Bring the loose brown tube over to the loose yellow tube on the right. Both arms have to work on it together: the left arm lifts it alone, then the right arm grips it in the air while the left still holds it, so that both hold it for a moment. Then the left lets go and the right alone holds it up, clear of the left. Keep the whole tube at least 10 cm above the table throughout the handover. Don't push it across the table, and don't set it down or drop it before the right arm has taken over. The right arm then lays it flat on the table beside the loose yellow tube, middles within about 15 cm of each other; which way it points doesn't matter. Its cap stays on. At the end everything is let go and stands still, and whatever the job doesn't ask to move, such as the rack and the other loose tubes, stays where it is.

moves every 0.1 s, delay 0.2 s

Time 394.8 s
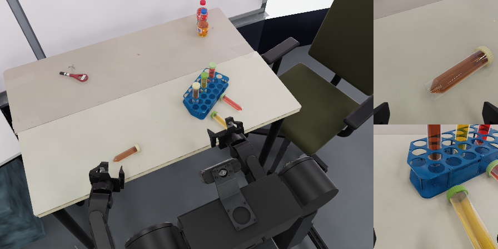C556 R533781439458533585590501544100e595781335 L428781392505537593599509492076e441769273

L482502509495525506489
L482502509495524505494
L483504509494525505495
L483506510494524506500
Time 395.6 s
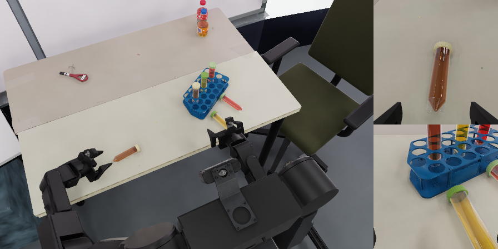C556 R533781439458533585590501544100e595781335 L424778399563546562562519424057e411743300

L497507499497503502500e493484509
L497506498e495490502
L494504496
L493502498
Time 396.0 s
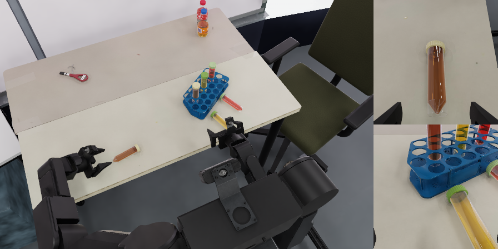C556 R533781439458533585590501544100e595781335 L424779401569549554553517417057e407735309

L495502499
L496500500
L497501499
L498501499
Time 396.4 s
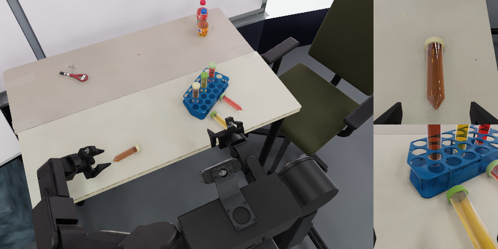C556 R533781439458533585590501544100e595781335 L423780400568550553553517417057e407734308

hold
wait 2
L503506503499499502500
L506512506497499505500
L514521511495498508500
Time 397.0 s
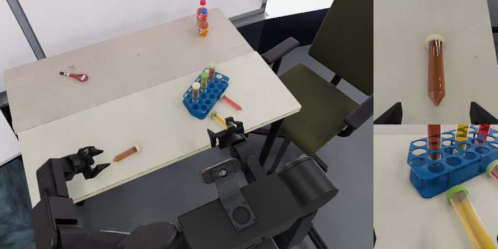C556 R533781439458533585590501544100e595781335 L422781400566553554553518417057e407734309

L522526517494498509500
L530527517496500505500e513515517
L528525514497501502500e511510516
L517523507497501502500
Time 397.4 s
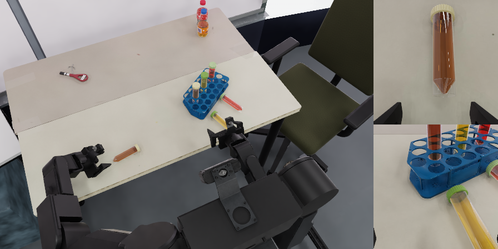C556 R533781439458533585590501544100e595781335 L423788404556565552555519419057e409736311

L514518508
L513513506
L512511504
L509507502
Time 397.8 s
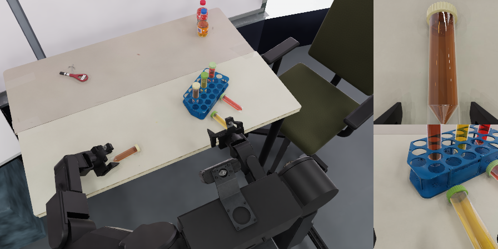C556 R533781439458533585590501544100e595781335 L428795408554567551555518418057e411739315

L508504501
L508503501
L508503501
L508503502
L508503502
L506502501
